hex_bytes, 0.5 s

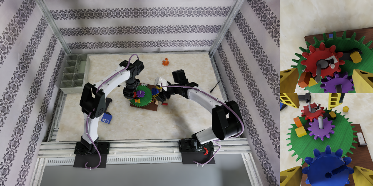R 94 817 478, -76 61 22, 29 1 96, 60. L -52 841 490, 4 100 1, 34 -2 94, 65. Camera 957, -1 87 50, 100 1 0

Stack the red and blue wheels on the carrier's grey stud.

8008008008008008007D989286072C5A565FACC4CF
